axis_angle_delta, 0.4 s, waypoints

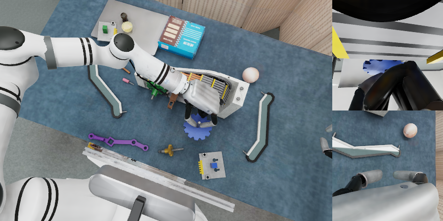R 349 -407 218, 43 40 -81, 88 -1 47, 18, tips 3 100 118, -8 119 144, -14 81 85, -30 80 74, -46 82 66. L 264 -68 177, -74 -16 -65, 17 -98 5, 9, tips 6 100 115, 27 110 140, 22 86 74, 40 82 70, 57 84 62. Camera 138 -5 751, 24 8 -97, 33 -94 1

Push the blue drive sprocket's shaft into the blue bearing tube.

right position: 0.0 0.0 0.0; rotation: 0.41 -0.20 -0.89 0.5; gripper: 2.2; thumb: 0.0 0.0 0.0; index: 0.0 -0.2 -0.1; little: 0.0 0.0 0.0
left position: -0.3 2.2 3.2; rotation: -0.33 0.92 0.23 17.5; gripper: 0.0; thumb: 0.0 0.0 0.0; index: 0.0 0.0 0.0; little: 0.0 0.0 0.0
